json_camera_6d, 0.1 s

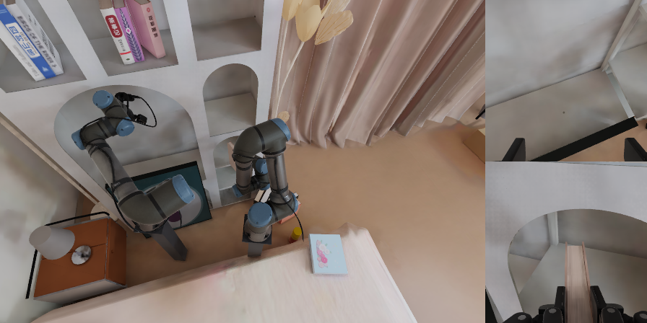R -40 -70 1535, -50 -34 80, 82 -47 31, 25. L -560 -207 1277, 3 13 99, 100 6 -4, 88. Camera 2142, 0 -57 -82
{"right": {"position": [-0.040, -0.070, 1.535], "rotation": [-0.270, -0.814, -0.514, 0.824, -0.472, 0.314], "gripper": 0.025}, "left": {"position": [-0.560, -0.207, 1.277], "rotation": [0.061, -0.990, 0.128, 0.998, 0.056, -0.039], "gripper": 0.088}}

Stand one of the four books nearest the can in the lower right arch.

{"right": {"position": [-0.071, -0.097, 1.564], "rotation": [-0.217, -0.824, -0.523, 0.891, -0.386, 0.239], "gripper": 0.000}, "left": {"position": [-0.560, -0.207, 1.277], "rotation": [0.061, -0.990, 0.128, 0.998, 0.056, -0.039], "gripper": 0.088}}
